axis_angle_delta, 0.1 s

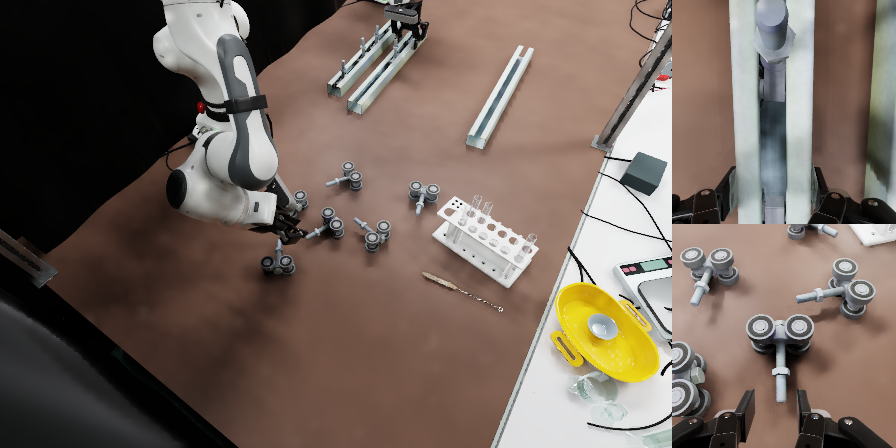R 411 -748 71, 28 53 -80, 88 -47 0, 36. L 249 174 28, 0 0 -100, -100 -1 0, 57. Camera 843 -1145 870, -36 46 -81, 84 54 -7

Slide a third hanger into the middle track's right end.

right position: 0.3 0.3 0.3; rotation: 0.38 -0.89 0.26 0.6; gripper: 3.6
left position: 0.0 0.0 0.0; rotation: -0.52 -0.14 0.84 0.1; gripper: 3.0
